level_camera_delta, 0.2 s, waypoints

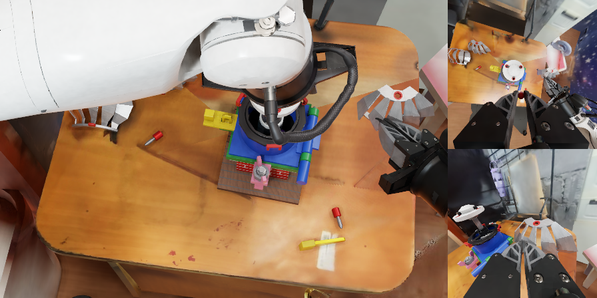R 215 770 354, -49 34 80, 87 24 43, 1. L 70 609 325, 23 94 25, 97 -24 1, 11. Camera 924, 0 92 39, 100 0 0

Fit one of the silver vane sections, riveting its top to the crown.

R494496490501499500499 L500504505499499505489
